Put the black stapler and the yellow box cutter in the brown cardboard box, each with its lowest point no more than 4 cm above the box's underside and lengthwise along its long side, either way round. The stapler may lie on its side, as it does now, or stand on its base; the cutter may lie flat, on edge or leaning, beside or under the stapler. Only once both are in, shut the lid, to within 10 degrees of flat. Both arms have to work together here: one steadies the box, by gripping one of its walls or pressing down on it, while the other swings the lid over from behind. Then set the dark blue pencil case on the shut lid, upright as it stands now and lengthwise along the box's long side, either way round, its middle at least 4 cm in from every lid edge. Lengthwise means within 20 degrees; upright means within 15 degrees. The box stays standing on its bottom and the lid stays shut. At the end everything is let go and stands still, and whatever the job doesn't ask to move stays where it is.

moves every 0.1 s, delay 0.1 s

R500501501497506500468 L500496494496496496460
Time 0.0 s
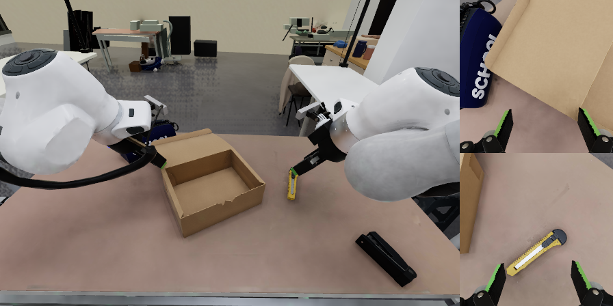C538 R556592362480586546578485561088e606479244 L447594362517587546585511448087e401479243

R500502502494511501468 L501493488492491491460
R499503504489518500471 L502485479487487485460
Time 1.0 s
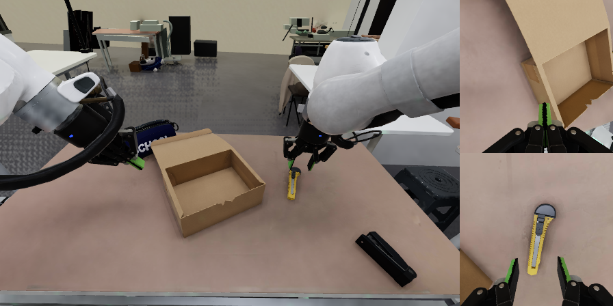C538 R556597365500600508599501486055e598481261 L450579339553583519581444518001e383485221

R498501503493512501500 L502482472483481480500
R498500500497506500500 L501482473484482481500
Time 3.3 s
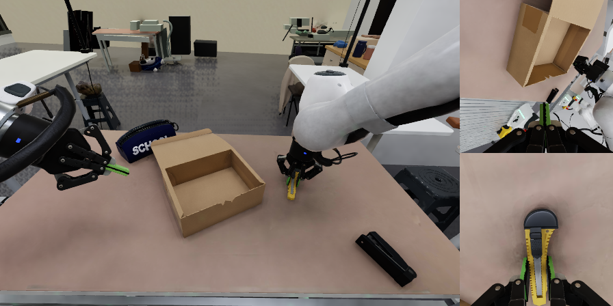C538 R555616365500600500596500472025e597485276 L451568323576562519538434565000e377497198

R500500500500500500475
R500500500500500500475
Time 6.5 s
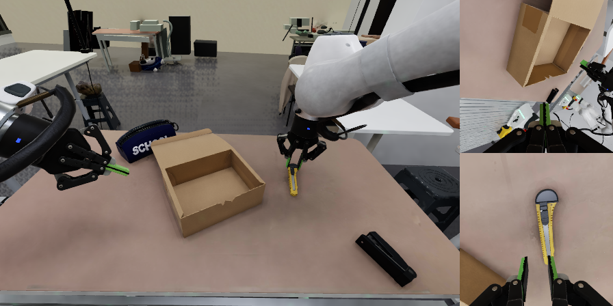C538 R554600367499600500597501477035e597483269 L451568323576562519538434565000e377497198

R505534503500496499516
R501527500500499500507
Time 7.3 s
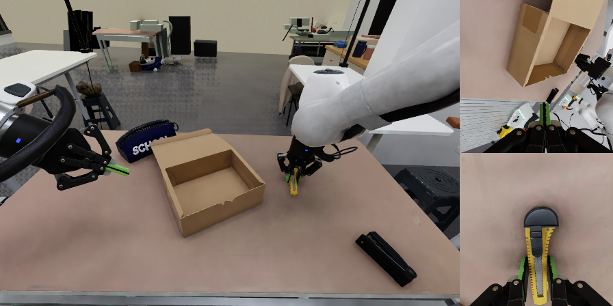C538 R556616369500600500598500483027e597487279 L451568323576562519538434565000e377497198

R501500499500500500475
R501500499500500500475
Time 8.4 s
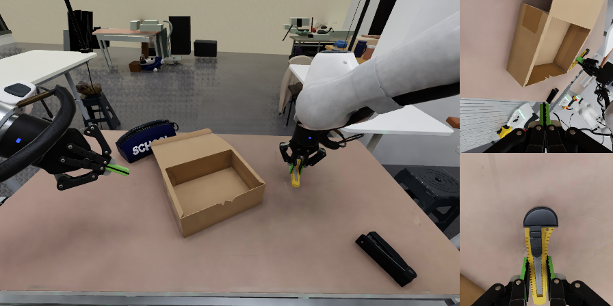C538 R555602369500600501598500480025e597483271 L451568323576562519538434565000e377497198

R459458489502515504490
R447478486503518504490
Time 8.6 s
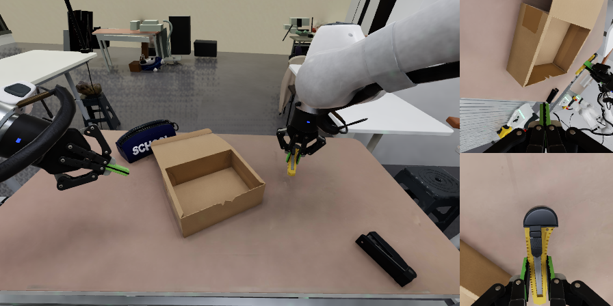C538 R548592367497600502596504471025e597482266 L451568323576562519538434565000e377497198

R442488485503520504490
R440498486504522505490
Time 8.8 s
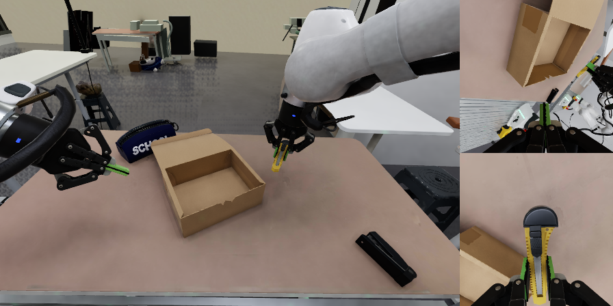C538 R536587363494600505590507457025e596481263 L451568323576562519538434565000e377497198

R440501487504522505490
R441503487504521505490
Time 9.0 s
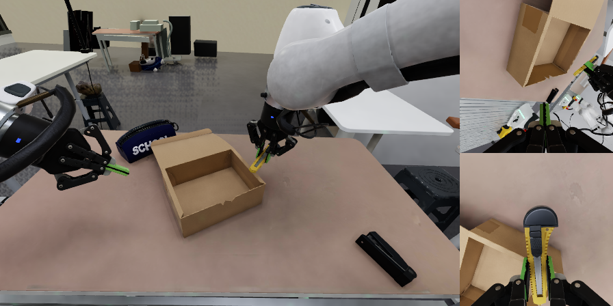C538 R523587360491599509581512443025e594482263 L451568323576562519538434565000e377497198

R440503487504521505490
R442502489505521504490
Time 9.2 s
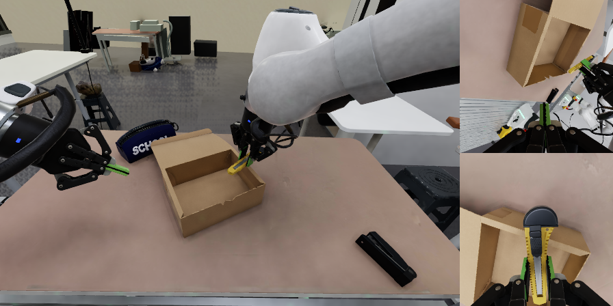C538 R510587356489598513571517431025e592482264 L451568323576562519538434565000e377497198

R444502489504521504490
R459501493503515503490
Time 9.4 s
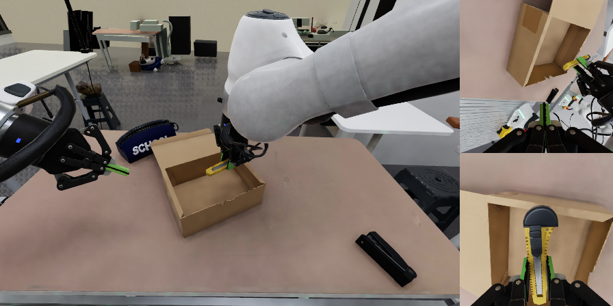C538 R498588353488598518558522421025e589483267 L451568323576562519538434565000e377497198

R472501496503510502490
R489500501502506501490
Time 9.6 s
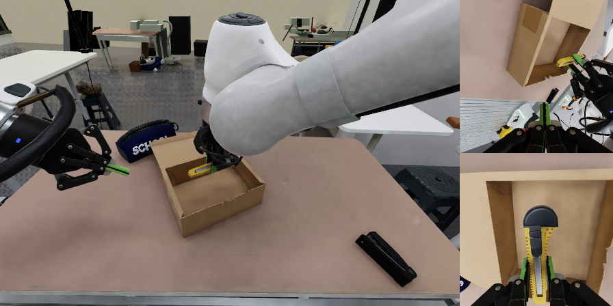C538 R490588351487597521549524417025e587485269 L451568323576562519538434565000e377497198

R495500501
R501499503
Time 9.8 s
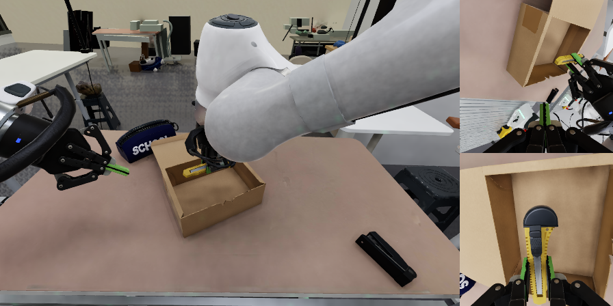C538 R488588351487597522547526415025e586485269 L451568323576562519538434565000e377497198

R500499502
hold
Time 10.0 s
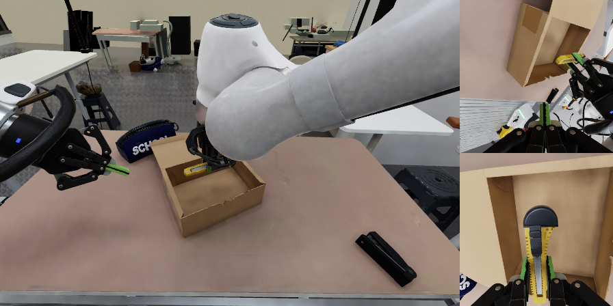C538 R488588351487597523546526415025e586485269 L451568323576562519538434565000e377497198

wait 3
R497514503
R495528506
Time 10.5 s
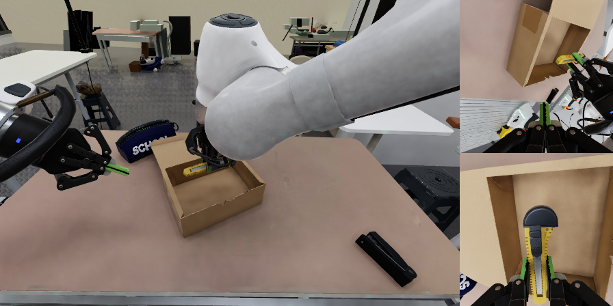C538 R488589351488597522547526415025e585486270 L451568323576562519538434565000e377497198

R492542510
R493545513
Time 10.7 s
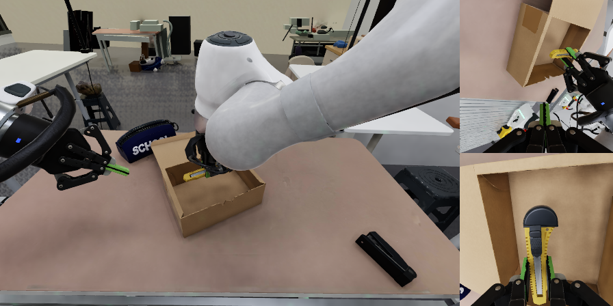C538 R487596352488597522547525415025e583488274 L451568323576562519538434565000e377497198

R494537510
R495528508
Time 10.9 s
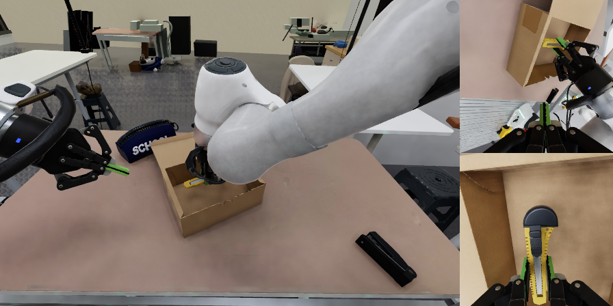C538 R485606355488597522547525415025e581491280 L451568323576562519538434565000e377497198

R496517505
R497514505
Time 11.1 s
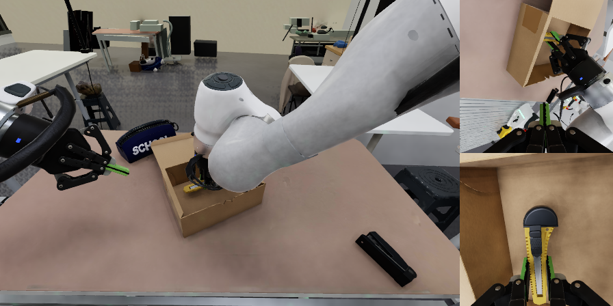C538 R485611356488597522547525415025e579494283 L451568323576562519538434565000e377497198

R499507503500500500516
R500501501500500500516
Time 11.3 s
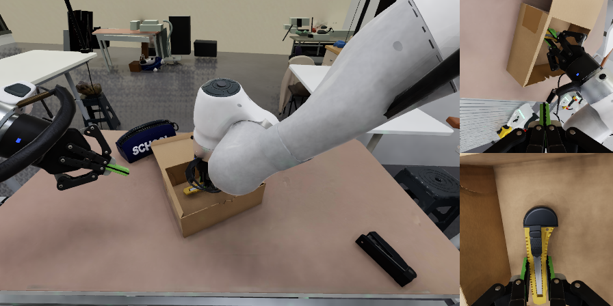C538 R484614357488597522547525415025e578495284 L451568323576562519538434565000e377497198

R500497500500499500516
R500499499500500500509
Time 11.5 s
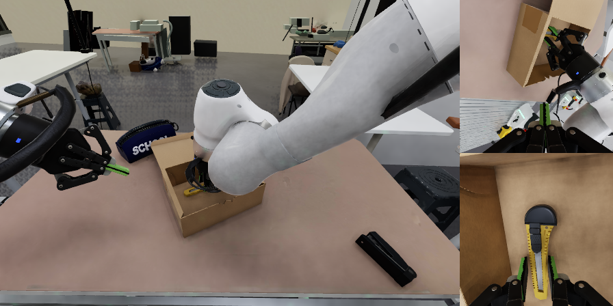C538 R484613357488597522547525415035e577495285 L451568323576562519538434565000e377497198

hold
hold
